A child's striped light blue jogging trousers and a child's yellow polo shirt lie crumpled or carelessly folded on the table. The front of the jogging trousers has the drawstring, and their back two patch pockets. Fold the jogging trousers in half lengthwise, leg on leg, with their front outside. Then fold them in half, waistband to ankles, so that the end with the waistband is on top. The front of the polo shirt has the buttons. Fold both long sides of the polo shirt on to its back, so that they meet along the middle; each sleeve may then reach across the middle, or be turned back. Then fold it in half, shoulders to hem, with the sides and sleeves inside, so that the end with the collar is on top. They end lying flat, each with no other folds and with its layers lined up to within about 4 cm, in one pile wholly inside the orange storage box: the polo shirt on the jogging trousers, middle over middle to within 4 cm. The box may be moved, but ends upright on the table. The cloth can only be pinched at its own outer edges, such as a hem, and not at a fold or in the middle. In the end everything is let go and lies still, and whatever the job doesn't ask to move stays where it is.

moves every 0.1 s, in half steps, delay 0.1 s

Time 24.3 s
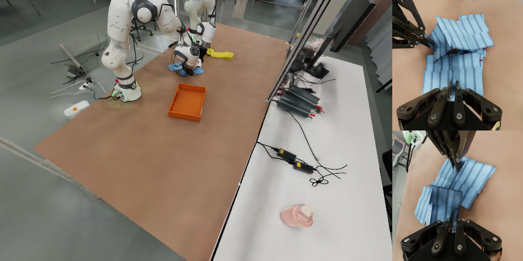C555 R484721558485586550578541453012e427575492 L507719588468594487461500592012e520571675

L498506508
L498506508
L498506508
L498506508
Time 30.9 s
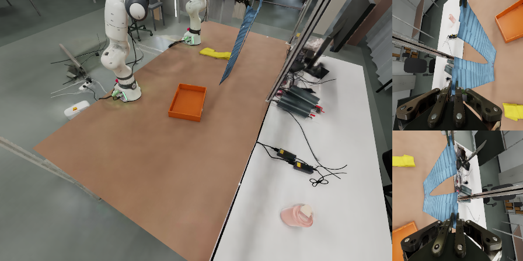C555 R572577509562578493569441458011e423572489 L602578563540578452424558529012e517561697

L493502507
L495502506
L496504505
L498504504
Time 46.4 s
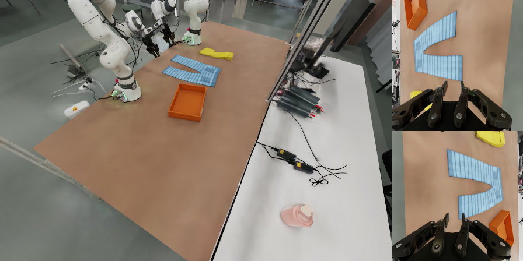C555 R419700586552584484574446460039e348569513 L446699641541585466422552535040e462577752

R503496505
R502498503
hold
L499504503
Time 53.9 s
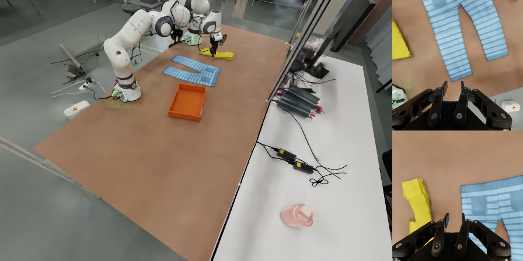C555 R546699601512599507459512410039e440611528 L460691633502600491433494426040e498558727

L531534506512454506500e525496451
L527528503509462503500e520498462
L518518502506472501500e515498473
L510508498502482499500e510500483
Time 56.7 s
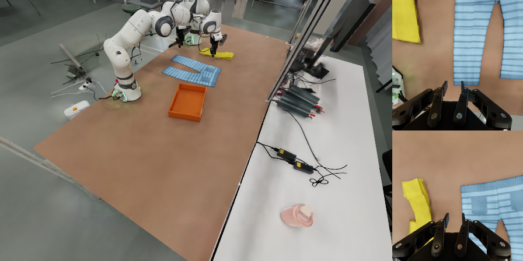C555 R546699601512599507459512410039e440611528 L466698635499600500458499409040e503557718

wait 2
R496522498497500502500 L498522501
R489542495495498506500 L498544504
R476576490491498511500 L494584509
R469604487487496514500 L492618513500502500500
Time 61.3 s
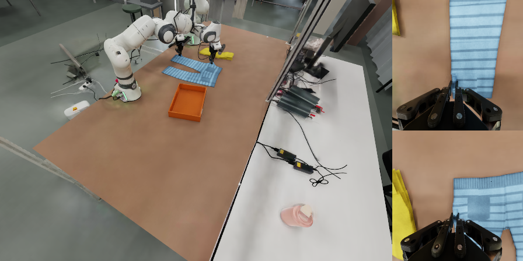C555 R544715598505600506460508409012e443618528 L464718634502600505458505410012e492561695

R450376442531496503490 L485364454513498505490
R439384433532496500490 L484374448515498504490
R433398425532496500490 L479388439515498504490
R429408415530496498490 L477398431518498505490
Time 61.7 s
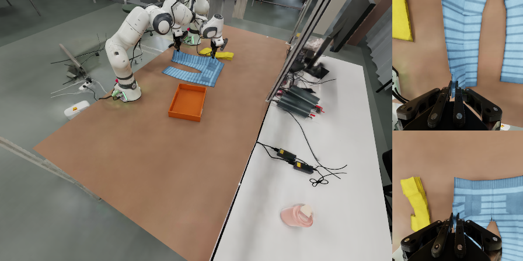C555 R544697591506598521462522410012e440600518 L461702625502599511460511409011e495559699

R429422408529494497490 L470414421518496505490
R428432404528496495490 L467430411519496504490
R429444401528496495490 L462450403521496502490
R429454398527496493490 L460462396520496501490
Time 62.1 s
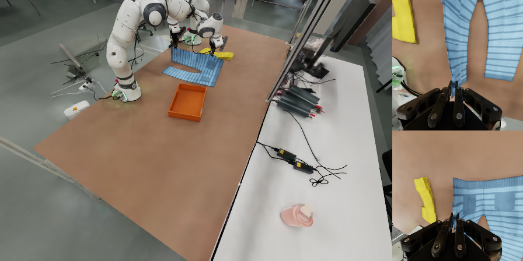C555 R539686579506593536465536414012e434585506 L456690613502599516462516409011e493561695

R430468395526496492490 L458474393520496501490
R431480394525496490490 L455480390520494501490
R433494396525498490490 L455486390520492501490
R435504396522498490490 L455490390519492499490
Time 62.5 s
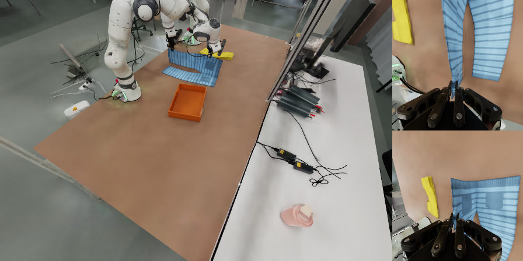C555 R533682565507587550469549419012e427576496 L450689598504597523463523410011e487568679

R437518398519498489490 L457500389518492497490
R440526400518498490490 L456506391516492499490
R441540405513500491490 L458516393513494498490
R445550409510498490490 L459524395512494499490
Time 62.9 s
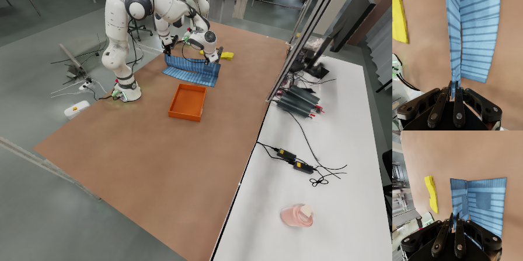C555 R528686550510580559473559424012e423572489 L444693582506595530467530410011e481581663

R446562418507498493490 L463532401507494500490
R448570424504498492490 L466538405504494499490
R457568438501498494490 L471532420504494499490
R465568449 L477524431
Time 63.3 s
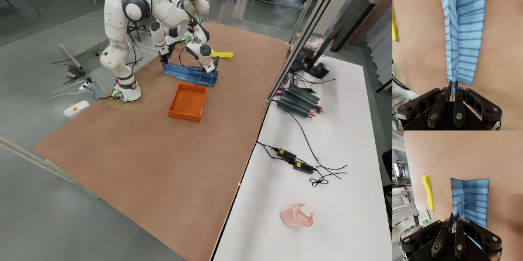C555 R523695538511577563478563426012e423572485 L439704569507594532470533410011e475599651

R478548469499502496528 L486498451503496501529
R484528484499504496528 L493478469501498502529
R488512494501504497528 L497460482501498502529
R489504495499504498518 L502450492501500502518
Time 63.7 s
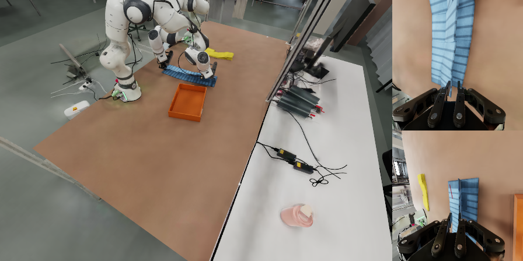C555 R520702533511577563479564426028e425574483 L436712562507594533472534410029e473613645

R489502495499504498505 L504444495501500502505
R489502495 L503446498
R488502496 L504456499
R486500497 L502468503
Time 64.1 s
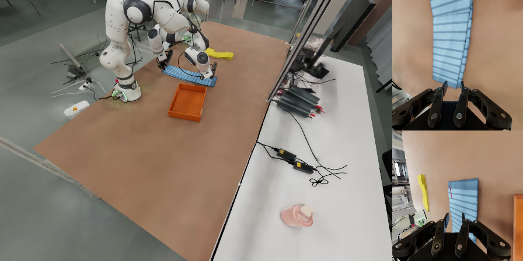C555 R520702533512577563479564426040e426574483 L436709561507594533472533410040e473615644

R489496498 L502482506
R493492497 L501494509
R498490497 L500500507
R499490498 L502504506
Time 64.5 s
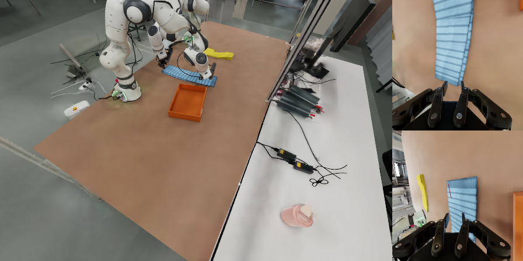C555 R519703533512577562479563426040e425573483 L436705561506594533472533410040e473614645

R499494498 L502504506
L503502505
L502500503
hold
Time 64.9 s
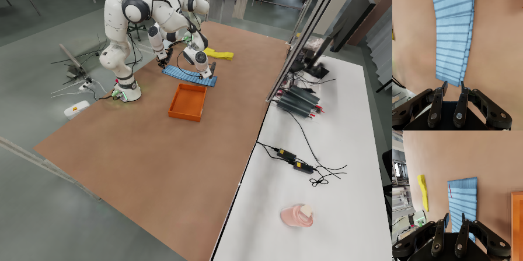C555 R519702532513577562479563425040e424573483 L436706562507594534472534410040e473613645

hold
L498500497
L497502495
L498504497
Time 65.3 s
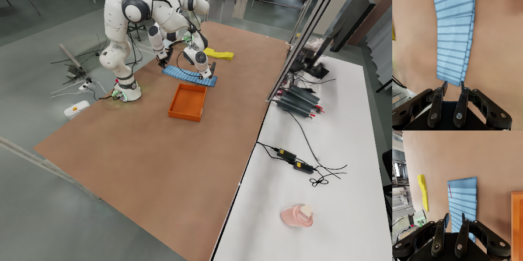C555 R519702532513577562479563425040e424573483 L436705562507594534472534410040e473612645

L498504497
L499504498
hold
hold
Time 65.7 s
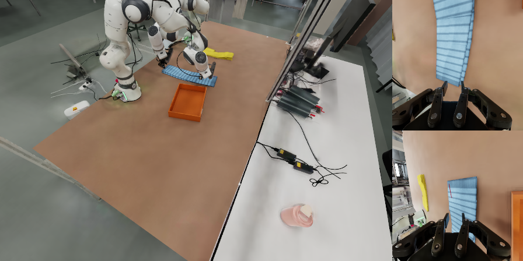C555 R519702532513577562479563426040e424572483 L436706562507594533471534410040e473612645

hold
R500486490494500502500 L499480491496500501500
R498472477485500503500 L496458483491500501500
R503450462467490498500 L493432486484516509500
R508430448452480494500 L492414491479534515500
R524434461450460484500 L493428517479560519500
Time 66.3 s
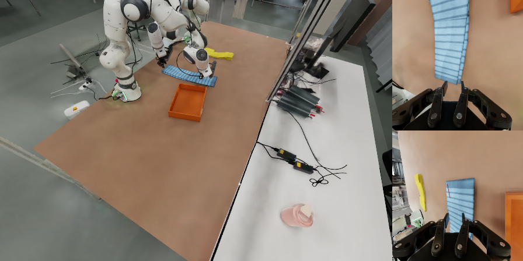C555 R519700529511582556481557420040e422571484 L435701558505596528467528410040e474609647

R537446479451444475500 L496450544484578519500
R550472495457430474500 L500478566487592516500
R559496501460424474500 L501500575487598514500
R567514502461418476500 L499512576486602512500
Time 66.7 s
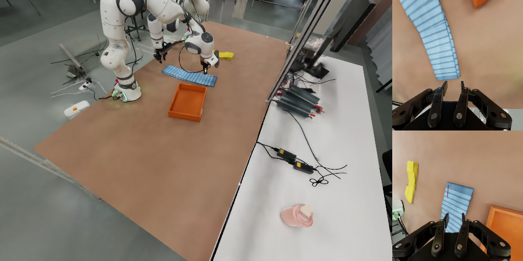C555 R523691526508592538510537408040e418569487 L432694561501598517434514426040e476594654

R574526502464414479500 L501516572486602512500
R580534503466412482500 L501516568485604510500
R584538505465410485500 L501516565484604509500
R587540506466410487500 L501516560483602507500
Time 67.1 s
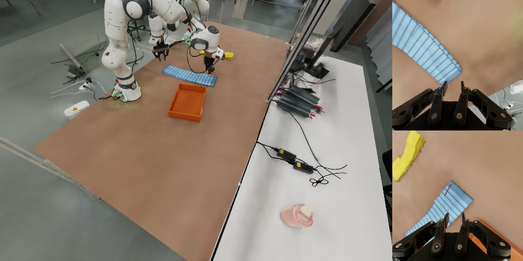C555 R530692526505597524551518416040e424573489 L431698570500599511405503468040e479584661

R587542506466410490500 L498518557482600505500
R583540508468412493500 L499512547484582501500
R582540506469414497500 L499506537486566500500
R572534506474430498500 L500496522492542498500
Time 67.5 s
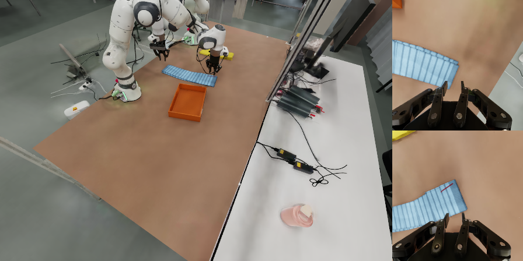C555 R538697527502599511583505445040e433580491 L430702578498600504401498513040e482578666

R564530504479444498500 L501490509493524497500
R549522500484466499500 L501486497493514497500
R535514498489480498500 L500486493493510497500
R527508496491488497500 L497488492496508498500
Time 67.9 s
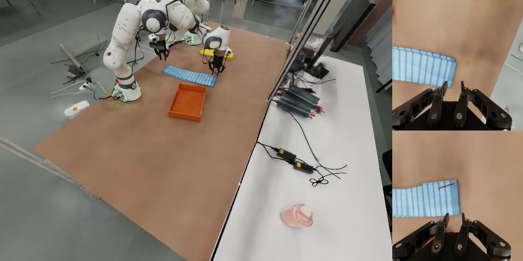C555 R544700528499600504594502467040e439587493 L431703581499600502403498525040e483576668

R521504495491492497500 L498488494496506498500
R518504495491492497500 L497488495496504498500
R517506496492494496500 L498490494
R514508500493496497500 L498494497
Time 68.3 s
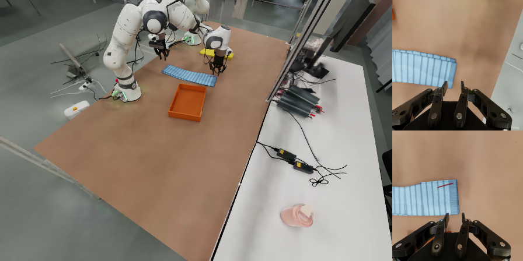C555 R546700527500600502595501470040e440588494 L430702580499600501404499528040e484575669

R510508500
R507506500
R504502499
hold
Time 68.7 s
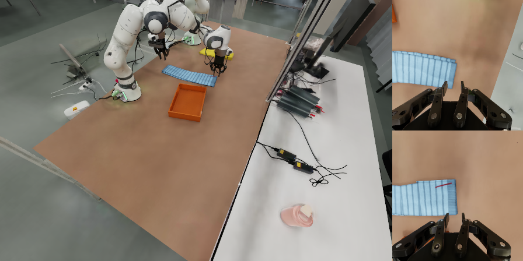C555 R547701527501600500596499471040e441590495 L430701580499600500404500528040e484575669

R499496498
R497496499
R497498499
R497498499
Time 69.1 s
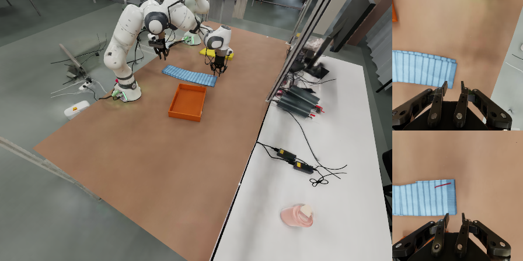C555 R548701527501600500596499471040e441590495 L430701580500600500404500527040e484575669

R497498499
R497498499
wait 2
R494516499503500501500 L507522507502508499500
R493536500 L515540514503516501500
R490568500 L527572525503526501500
R491596501504496499500 L535596529502534503500
R494596502 L530592523501530504500
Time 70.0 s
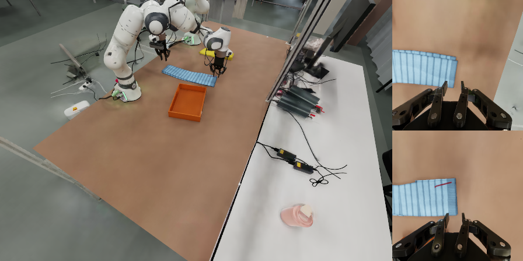C555 R546705527500600500596500471040e442591495 L433706583501600501406501534040e484576668

R497584499 L523580516501524504500
R502564499 L511560505498516504500
R503548498 L502544496498512504500
R504540499 L497538492498508504500
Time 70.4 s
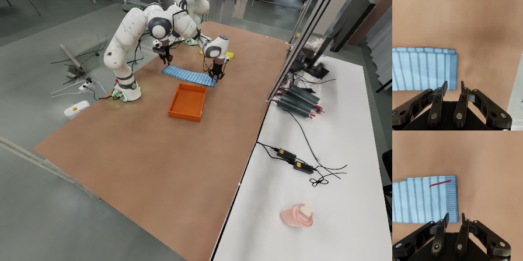C555 R545717527499600501596501472040e445596495 L437718586501600502410500543040e485578665

R504538499 L499538491498506504500
R504530499 L498530490498506504500
R504522499 L499522488498504504500
R506514498 L501514487
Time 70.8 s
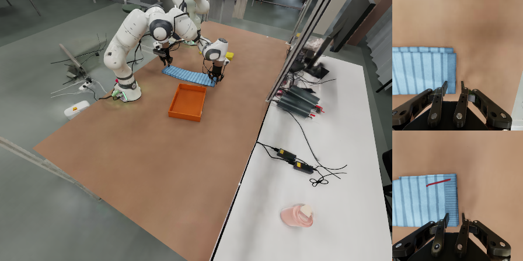C555 R545721527499600501596501472040e447597495 L436722587501600502410500544040e484580663

R506508498 L501510487
R504506499501498497460 L501508487498504504460
R502506499500498500460 L501508487498504504460
R499504498500498500460 L502510489499504503461
